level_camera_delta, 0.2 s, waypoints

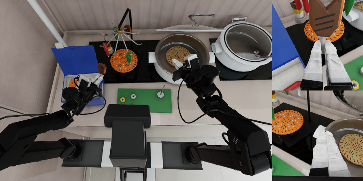R 163 553 364, -45 21 87, 89 -1 46, 0. L -179 604 314, 42 20 89, 89 10 -44, 7. Camera 844, -1 93 37, 100 1 0

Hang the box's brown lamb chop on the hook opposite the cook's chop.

R500499500500501500500 L520500500506495492493
